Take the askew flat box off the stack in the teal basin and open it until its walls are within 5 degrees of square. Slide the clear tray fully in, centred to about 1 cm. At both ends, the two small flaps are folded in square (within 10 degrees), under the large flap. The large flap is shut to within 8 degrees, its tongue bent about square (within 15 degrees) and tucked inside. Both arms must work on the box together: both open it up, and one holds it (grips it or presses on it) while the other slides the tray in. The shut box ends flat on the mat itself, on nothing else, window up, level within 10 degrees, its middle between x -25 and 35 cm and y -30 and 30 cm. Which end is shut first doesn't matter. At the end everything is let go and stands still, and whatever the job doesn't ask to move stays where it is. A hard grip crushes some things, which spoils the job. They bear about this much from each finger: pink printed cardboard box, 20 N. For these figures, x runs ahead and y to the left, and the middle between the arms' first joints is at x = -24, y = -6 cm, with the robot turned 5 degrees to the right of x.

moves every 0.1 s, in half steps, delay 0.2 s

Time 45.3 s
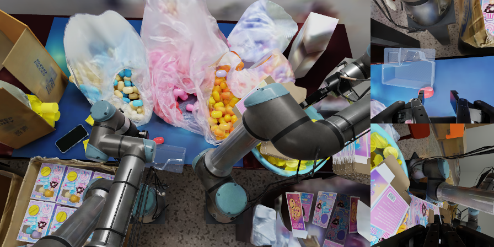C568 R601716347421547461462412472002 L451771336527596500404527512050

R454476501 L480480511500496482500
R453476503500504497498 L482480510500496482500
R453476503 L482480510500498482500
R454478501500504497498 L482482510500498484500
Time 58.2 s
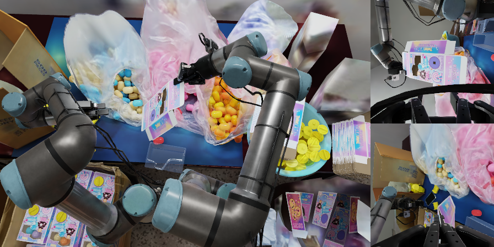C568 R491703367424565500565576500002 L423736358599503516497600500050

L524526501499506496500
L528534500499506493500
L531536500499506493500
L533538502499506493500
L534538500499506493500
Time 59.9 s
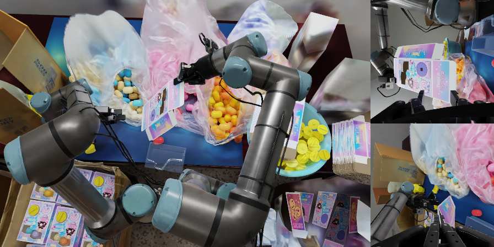C568 R491703367424565500565576500002 L437751358600494505506600500050

L536534499499506493500
L537534501499506493500
L537534501499506493500
L533530499499504493500
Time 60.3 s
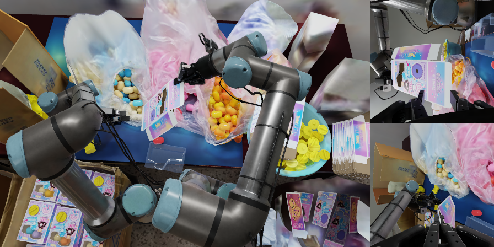C568 R491703367424565500565576500002 L441755358600491502509600501050

L536524499499504496500
L538518499
L543514498
L547512500500502497500
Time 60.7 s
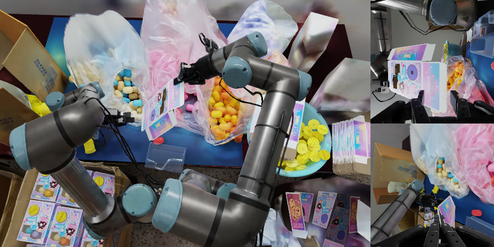C568 R491703367424565500565576500002 L445758358599489501511599500050

L540508498
L541504500
L543500498
L546498499
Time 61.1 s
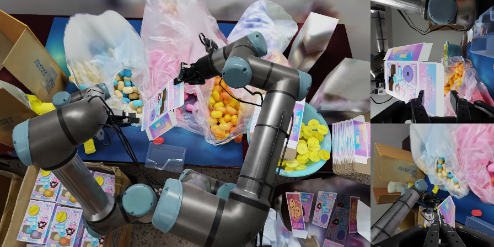C568 R491703367424565500565576500002 L450759358599488500512599501050

L547494500
L538496499
L517490499500500500480
L497484500500500500480
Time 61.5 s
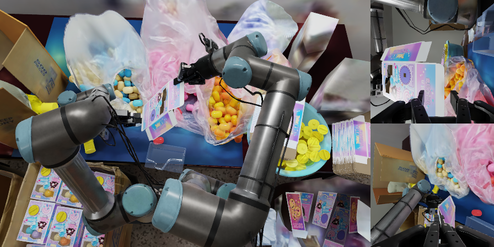C568 R491703367424565500565576500002 L456759358599488500512599501050

L479478499500500500480
L469472500
L464470501498500501491
L463466499
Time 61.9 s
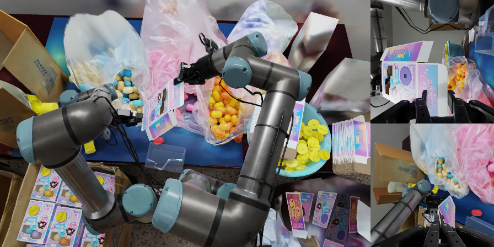C568 R491703368424565500565576500002 L455757358599488500512599501030

L466464500
L466464500
L466462500
L473470499
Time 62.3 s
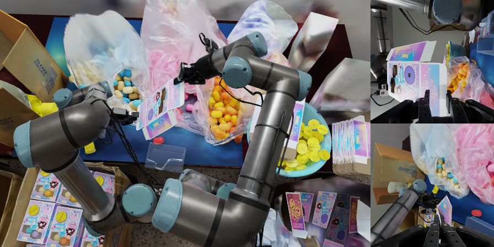C568 R491703368424565500565576500002 L451753358599488499512599500030

L474468500
L474466500
L473464499
L472460500
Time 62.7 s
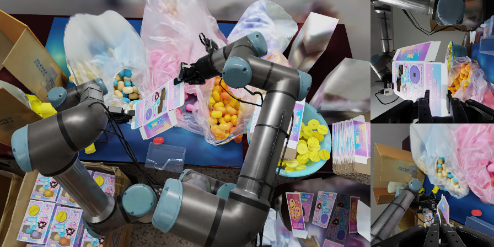C568 R491703367424565500565576500002 L448749358599488499512599500030

L476466499
L477464501
L477464501
L476460499
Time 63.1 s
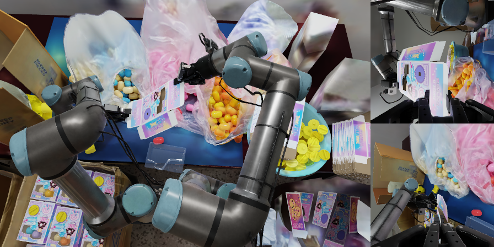C568 R491703367424565500565576500002 L445745358599488499512599500030

L476458499
L479462499
L479462499
L479460499
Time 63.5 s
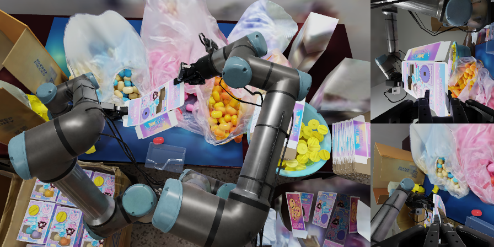C568 R491703367424565500565576500002 L442740358599488499512599500030

L479458499
L479456499
L482460500
L486466499500500500471
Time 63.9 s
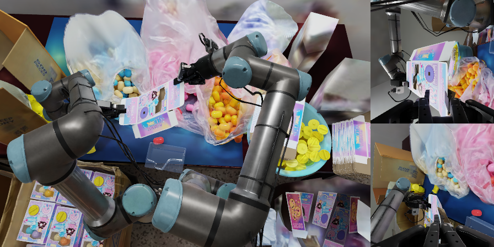C568 R491703367424565500565576500002 L440735358599488499512599500030

L490474500500500500471
L493478501500500500471
L494482499
L497482500500500500483
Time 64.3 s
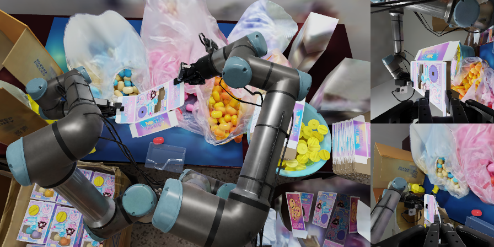C568 R491703367424565500565576500002 L439732358599488499512599500019

L497484500
L499486498
L499488498
L499492498
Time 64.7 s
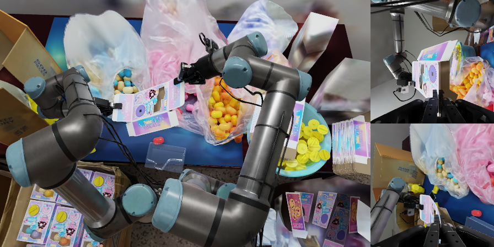C568 R491703368424565500565576500002 L438730358599488499512599501004

L500494500
L500496500
hold
hold
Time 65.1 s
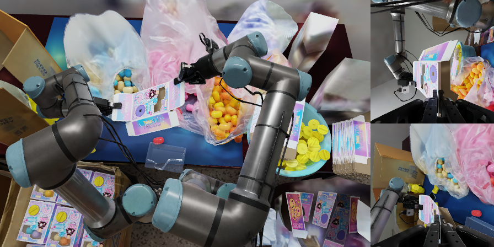C568 R491703368424565500565576500002 L438730358599488499512599500004

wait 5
R497492500500500490498 L510506500500500503496
R494482499499500477498 L518512500499500506496
R493478501500500472498 L524516501499500508496
R488472502499500464498 L530522501499500508496
R486470501500500459498 L535526502499500511496
R486472501499500462498 L533524502499500511496
R483474504500500459498 L534526503499500511496
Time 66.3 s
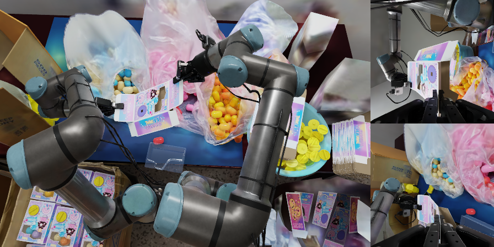C568 R490701368433574500574567500002 L441732358600492499508600500004

R480476504500500456498 L535528502499500511496
R480478504501500460498 L531526503499500511496
R475482505501500457498 L534528503499500511497
R473482504501502457498 L534528503500500513497
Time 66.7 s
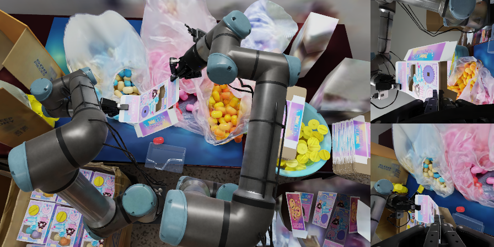C568 R488698368447585499585553500002 L445735358600496499504600500004

R473486504501502460498 L533526502499500511497
R470488504500502459498 L534526503500500513497
R465490505500500456498 L535528502500500513497
R467494504501500460498 L533526502499500511498
